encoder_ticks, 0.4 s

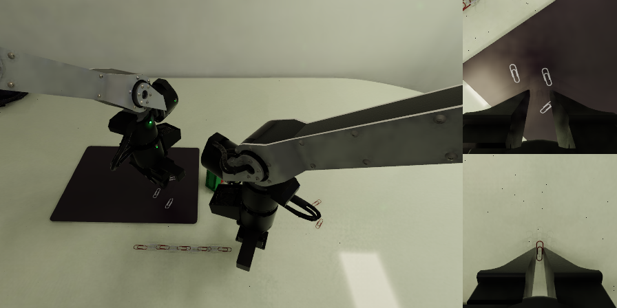R joints 49 109 69 -49 0 -23, 216 -41 38, -1 0 -100, -95 31 1, 8. L joints -19 116 80 -54 0 12, 346 169 42, 0 0 -100, 52 85 0, 25. Camera 29 3 469, 69 0 -72, 1 -100 1
2603,3292,2828,1492,2045,1790,8,1827,3368,2955,1435,2045,2181,25

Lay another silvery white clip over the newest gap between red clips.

2627,3307,2822,1517,2045,1669,3,1839,3361,2924,1458,2046,2095,28
